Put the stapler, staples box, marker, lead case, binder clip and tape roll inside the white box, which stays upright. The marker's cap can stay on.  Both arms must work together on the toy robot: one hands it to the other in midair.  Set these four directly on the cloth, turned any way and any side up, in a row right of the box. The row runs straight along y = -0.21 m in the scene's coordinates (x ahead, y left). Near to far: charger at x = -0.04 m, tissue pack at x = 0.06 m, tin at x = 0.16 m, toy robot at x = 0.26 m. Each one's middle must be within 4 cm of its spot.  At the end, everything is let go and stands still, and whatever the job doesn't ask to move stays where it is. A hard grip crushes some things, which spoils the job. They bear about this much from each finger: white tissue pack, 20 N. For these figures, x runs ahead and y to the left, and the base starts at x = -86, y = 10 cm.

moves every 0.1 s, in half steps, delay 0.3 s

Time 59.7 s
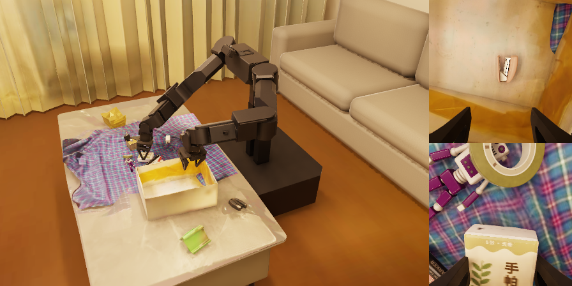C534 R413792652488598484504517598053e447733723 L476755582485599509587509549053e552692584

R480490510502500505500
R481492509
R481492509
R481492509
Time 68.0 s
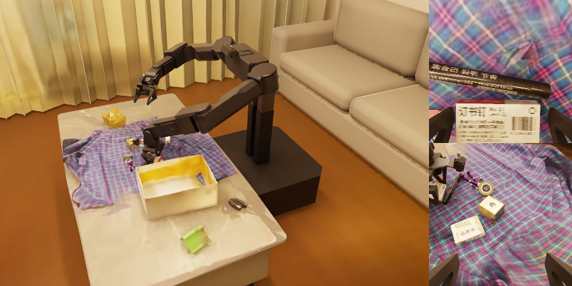C534 R402752719471550419406500534076e452713825 L426794645500600501533499594082e490706619

L503508497498500499490
L503508499500500500490
L503508499500500500495
L504506500500500500495
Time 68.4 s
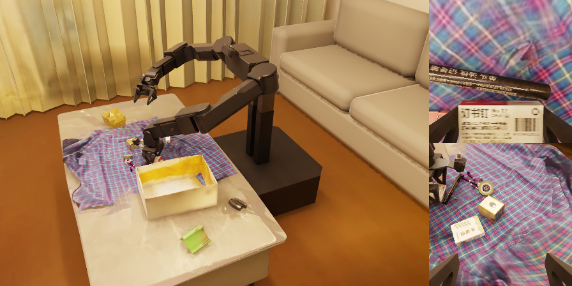C534 R402752719471550419406500534076e452713825 L426794645500600501533499594070e490706619

L504498500500500500495
L504488500501500498505
L502470501
L499452502
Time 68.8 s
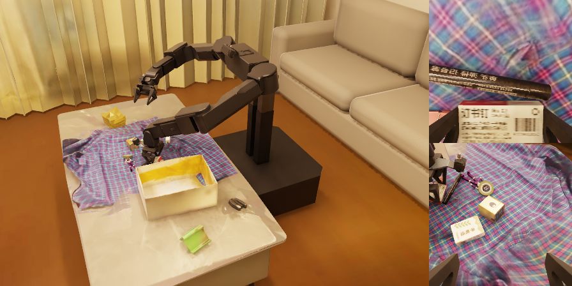C534 R402752719471550419406500534076e452713825 L426794645499600500533500594069e490706619

L494450499
L489452495
L492468499
L493476501
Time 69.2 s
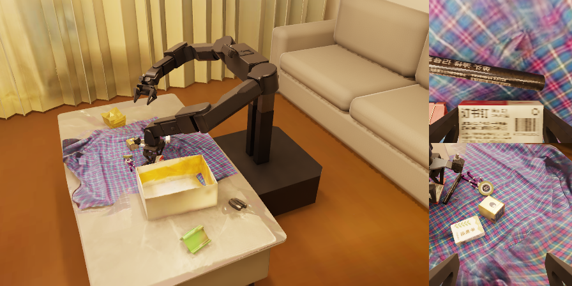C534 R402752719471550419406500534076e452713825 L428792645502600500534500594069e490706618

L493478501
L491478500
L491478500
L491478500
